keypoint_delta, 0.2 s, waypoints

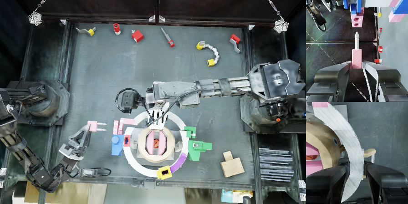R 23 797 186, 1 100 0, 11 -1 99, 22. L -224 805 139, 56 -2 83, 0 100 2, 16. Camera 1008, 0 96 27, 100 0 0

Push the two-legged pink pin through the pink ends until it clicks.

R495498497501500522496500479 L500500500500485500500516500
